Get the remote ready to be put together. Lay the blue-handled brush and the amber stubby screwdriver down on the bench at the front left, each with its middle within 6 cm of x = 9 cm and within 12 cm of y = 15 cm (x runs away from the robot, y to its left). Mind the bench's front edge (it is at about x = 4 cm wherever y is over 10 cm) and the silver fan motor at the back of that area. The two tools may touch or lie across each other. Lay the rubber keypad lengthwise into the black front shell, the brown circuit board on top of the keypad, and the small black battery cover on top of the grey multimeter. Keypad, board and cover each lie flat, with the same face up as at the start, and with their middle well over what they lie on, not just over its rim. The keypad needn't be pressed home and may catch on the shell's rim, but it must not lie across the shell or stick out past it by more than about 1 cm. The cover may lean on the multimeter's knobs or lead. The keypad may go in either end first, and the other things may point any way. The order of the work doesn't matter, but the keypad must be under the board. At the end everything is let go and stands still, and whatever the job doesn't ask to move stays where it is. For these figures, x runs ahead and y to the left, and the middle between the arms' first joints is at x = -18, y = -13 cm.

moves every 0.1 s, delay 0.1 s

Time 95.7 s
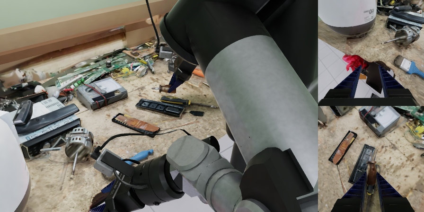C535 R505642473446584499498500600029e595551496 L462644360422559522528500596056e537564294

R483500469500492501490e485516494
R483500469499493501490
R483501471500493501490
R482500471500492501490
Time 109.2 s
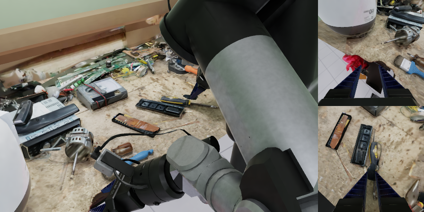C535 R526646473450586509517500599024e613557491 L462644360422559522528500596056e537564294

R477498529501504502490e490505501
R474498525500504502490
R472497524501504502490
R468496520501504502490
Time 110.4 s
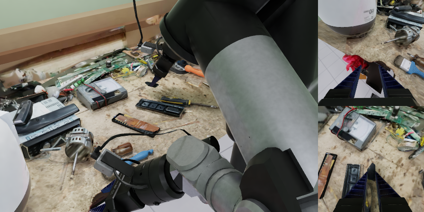C535 R488644490448584518532500595024e584565489 L462644360422559522528500596056e537564294

R465494500501503502490
R465495500501504501490
R464494499501504501490
R465495500501503501490
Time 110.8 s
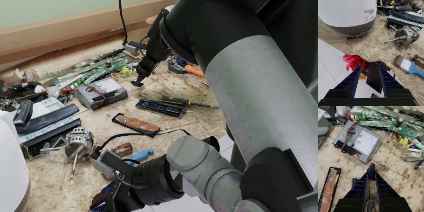C535 R474643489448583521536500593024e571567484 L462644360422559522528500596056e537564294

R465495500500503501490
R479496501
R482498502
R479502502501501501490
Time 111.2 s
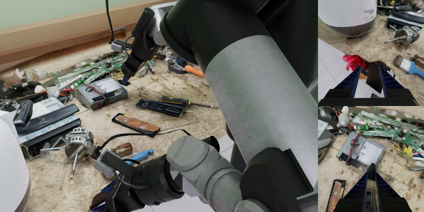C535 R464643490448582522539500592024e561566479 L462644360422559522528500596056e537564294

R477500500501502501490
R488500501
R490501501
R489503501
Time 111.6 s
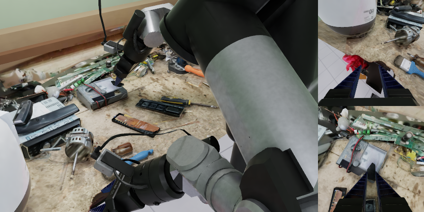C535 R458644490448582524540499591024e555565474 L462644360422559522528500596056e537564294

R489502501
R491502502
R492501501
R493500500
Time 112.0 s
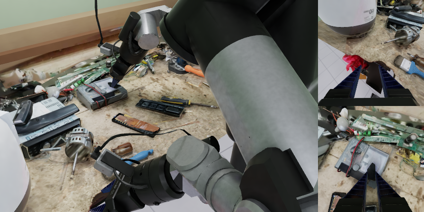C535 R455645490448582524540499591024e551565471 L462644360422559522528500596056e537564294

R493500501
R493501500
R494500500
R495499500
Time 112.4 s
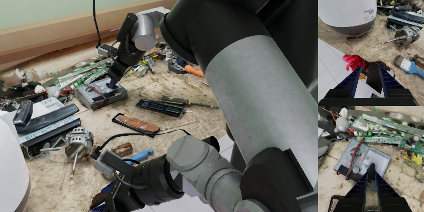C535 R453647490448582524540499591024e549565469 L462644360422559522528500596056e537564294

R497498500
R498497500
R498497499
R498498500
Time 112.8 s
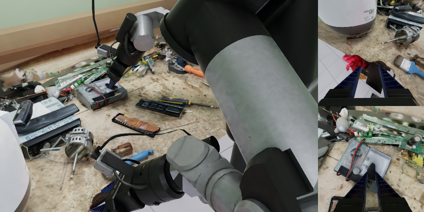C535 R452647490448582524540499591024e548564468 L462644360422559522528500596056e537564294

R498498500
R498498500
hold
hold
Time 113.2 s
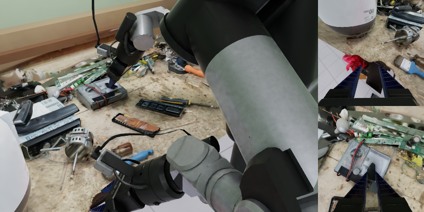C535 R452646490448582524540499591024e548564468 L462644360422559522528500596056e537564294

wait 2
R500500500500500501519
R500500500500500501519
R502501500500500500515
hold
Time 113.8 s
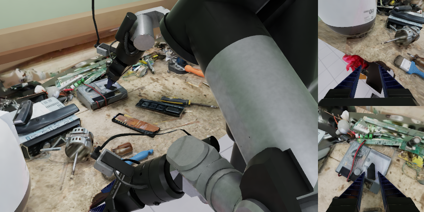C535 R452646490447581524540500592041e548564469 L462644360422559522528500596056e537564294

hold
hold
hold
R508489497
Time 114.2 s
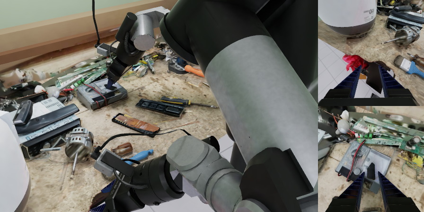C535 R452646490447581524540500591042e549564470 L462644360422559522528500596056e537564294

R515478494
R516472490
R515472487
R515471489
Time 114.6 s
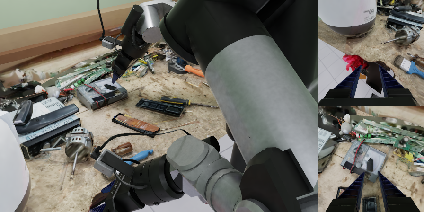C535 R458637488448582524541499591042e556564477 L462644360422559522528500596056e537564294

R515471489
R508483493
R501495496
hold
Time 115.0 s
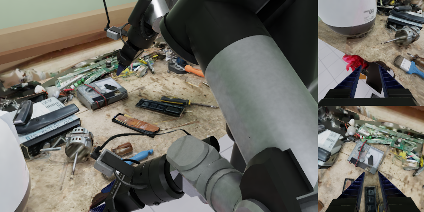C535 R463629485447581524540499592042e561562482 L462644360422559522528500596056e537564294

hold
hold
hold
hold
